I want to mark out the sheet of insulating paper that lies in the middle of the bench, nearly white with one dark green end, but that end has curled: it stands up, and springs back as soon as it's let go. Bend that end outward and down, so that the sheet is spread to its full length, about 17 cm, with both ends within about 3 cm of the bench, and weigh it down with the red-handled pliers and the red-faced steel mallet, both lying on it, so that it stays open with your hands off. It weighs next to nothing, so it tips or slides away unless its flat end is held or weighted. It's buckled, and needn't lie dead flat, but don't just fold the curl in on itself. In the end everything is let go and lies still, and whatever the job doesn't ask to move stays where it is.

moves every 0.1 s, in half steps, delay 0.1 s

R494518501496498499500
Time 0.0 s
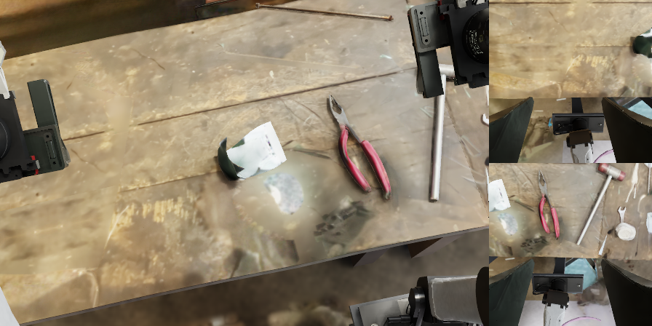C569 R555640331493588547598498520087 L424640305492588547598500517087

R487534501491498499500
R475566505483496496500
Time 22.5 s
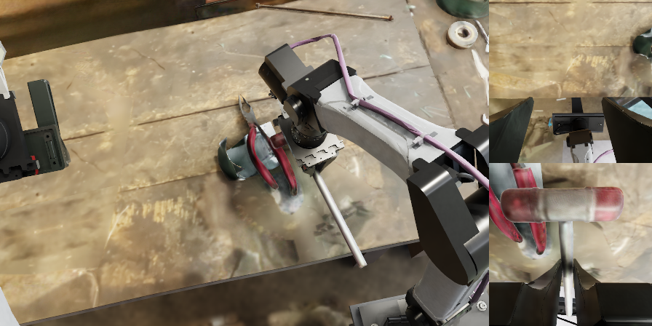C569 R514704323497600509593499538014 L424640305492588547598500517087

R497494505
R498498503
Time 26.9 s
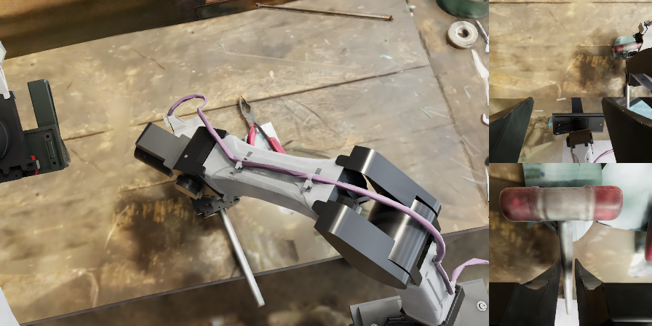C569 R473709309494598521593498537028 L424640305492588547598500517087

hold
hold
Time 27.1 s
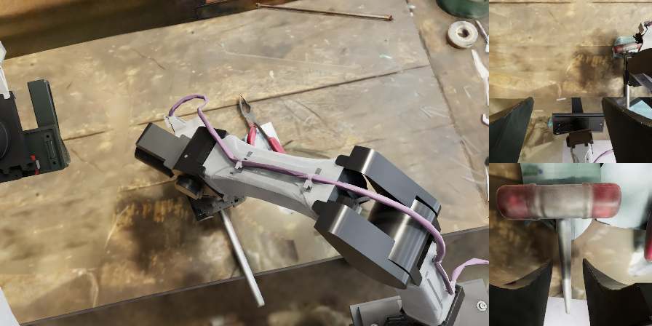C569 R473709309495598520593497537039 L424640305492588547598500517087

hold
R497482501
R497464501
R496426495507500507500
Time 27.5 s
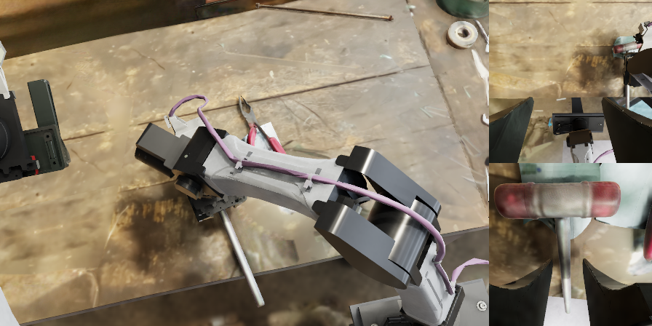C569 R475709308497598519593496537039 L424640305492588547598500517087

R487392494515500513500
R490366483525500520500
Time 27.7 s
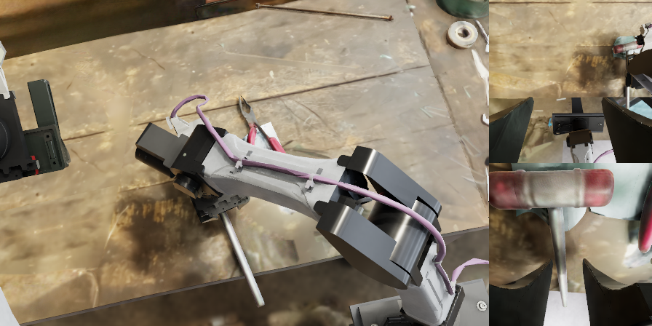C569 R476707307499598518593494537039 L424640305492588547598500517087

R486350481535502527500
R493364483535504524500
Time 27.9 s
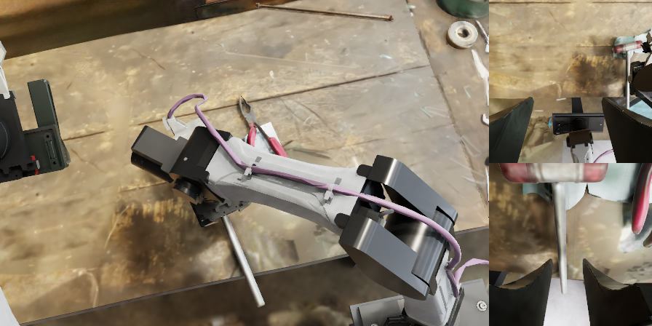C569 R476698304496597522592495539039 L424640305492588547598500517087

R501388484531506519500
R502418494524506514500
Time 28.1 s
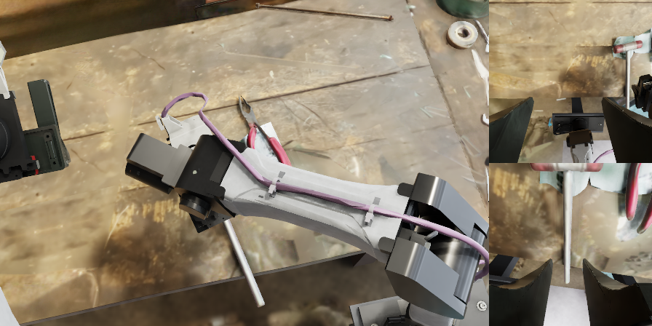C569 R476689301491595529592496540039 L424640305492588547598500517087

R500434500520506514500
R498448506516506511500
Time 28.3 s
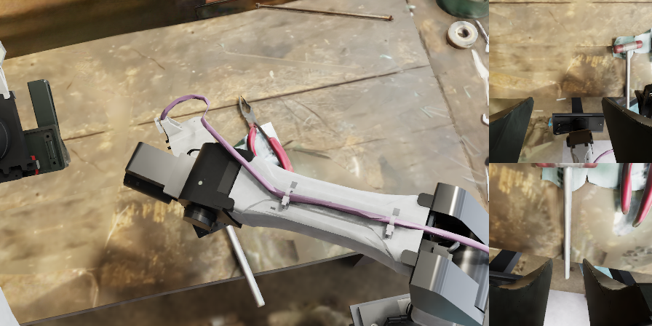C569 R477685299490594533592496539039 L424640305492588547598500517087

R496458509512506511500
R494464508510506510500
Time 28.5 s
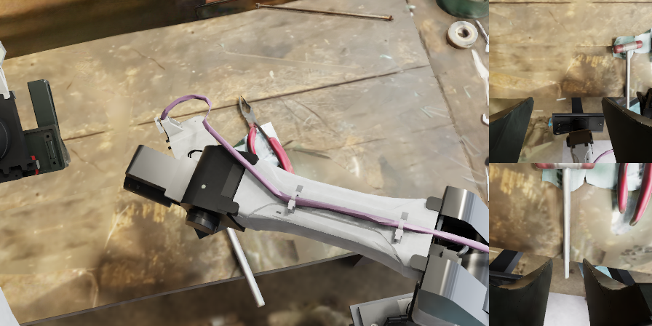C569 R477684299490593535592495539039 L424640305492588547598500517087

R494464508508504510500
R493464507508504510500
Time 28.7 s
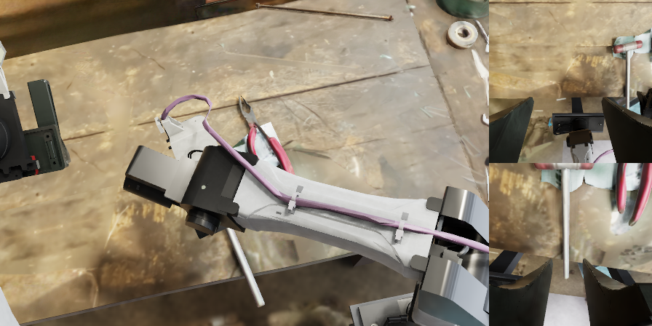C569 R477684299490593536592495538039 L424640305492588547598500517087

R493464507508504510500
R494468505508504510500
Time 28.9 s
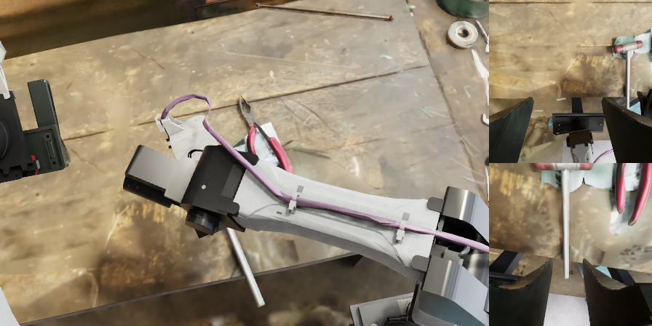C569 R477683300490593536592496538039 L424640305492588547598500517087

R495478504505502506500
R498490503
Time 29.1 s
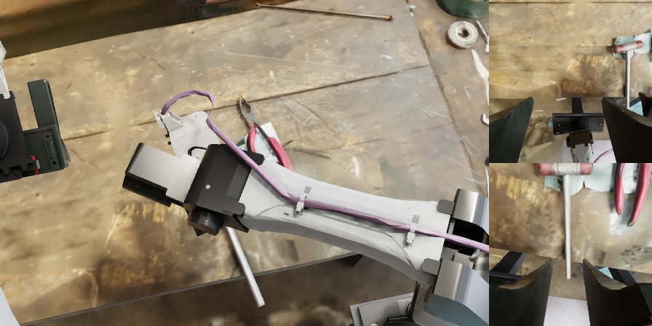C569 R477680300487591538593497537039 L424640305492588547598500517087

hold
hold
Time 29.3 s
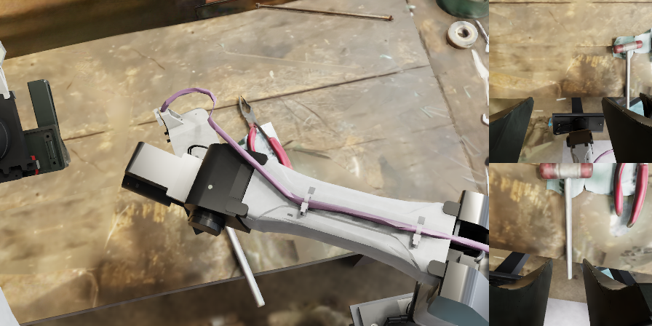C569 R476679300486591539593498537039 L424640305492588547598500517087

hold
hold
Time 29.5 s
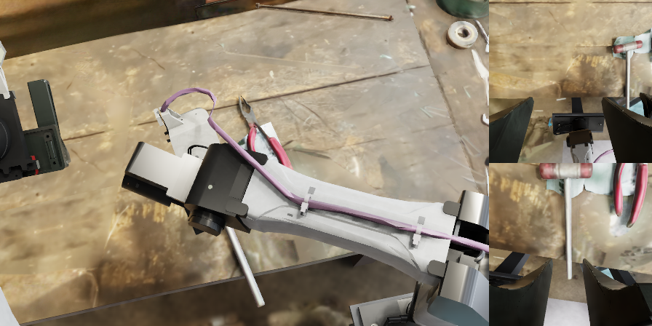C569 R476679301487591539593498537039 L424640305492588547598500517087

hold
hold
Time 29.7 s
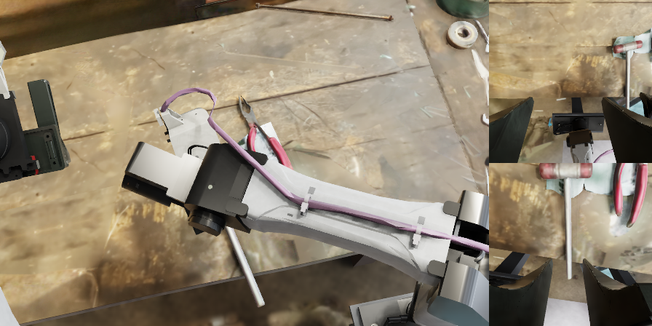C569 R476679300487591539593498537039 L424640305492588547598500517087

hold
hold
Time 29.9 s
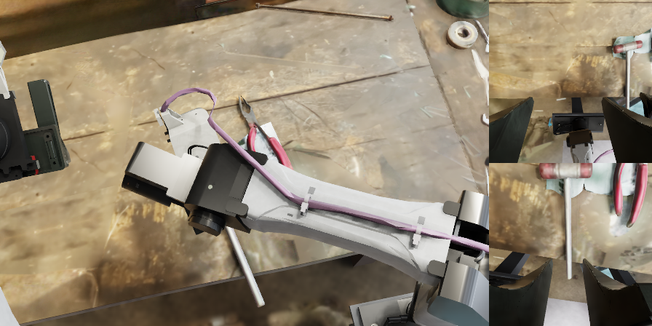C569 R476679300487591539593498537039 L424640305492588547598500517087

hold
hold
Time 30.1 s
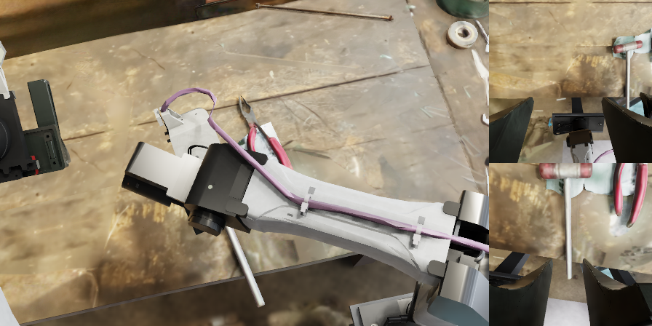C569 R476679300487591539593498537039 L424640305492588547598500517087

hold
hold
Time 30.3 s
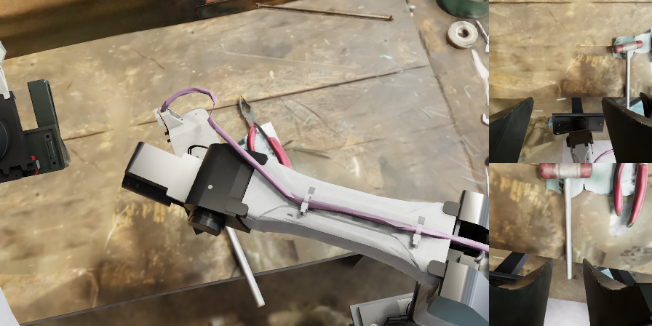C569 R476679300487591539593498537039 L424640305492588547598500517087

hold
hold
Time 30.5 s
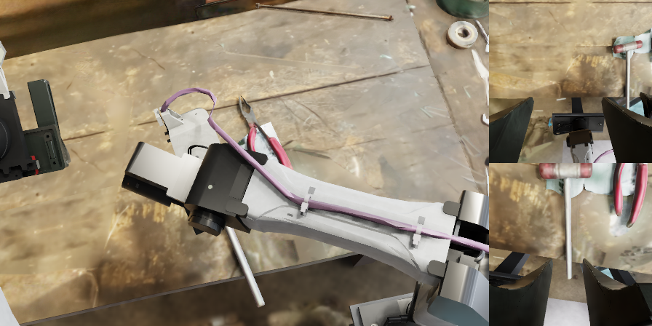C569 R476679300487591539593498537039 L424640305492588547598500517087

done
